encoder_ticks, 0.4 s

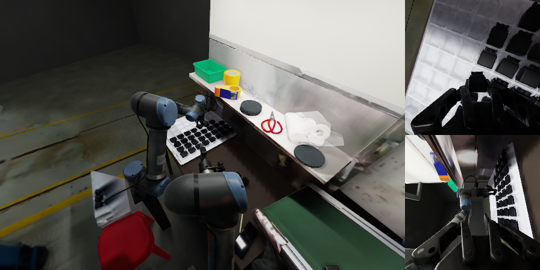R joints -29 -121 -129 70 95 89, 389 195 256, 39 92 0, 0 0 -100, 40. L joints -58 -113 -104 -42 97 6, 586 545 76, 10 19 -98, 44 -89 -13, 44. Camera 74 -312 972, 37 59 -71, 85 -53 0
1723,667,584,2848,3132,3064,40,1387,758,868,1568,3147,2115,44

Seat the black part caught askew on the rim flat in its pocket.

1723,667,584,2848,3132,3064,40,1448,800,761,1746,3005,2269,4
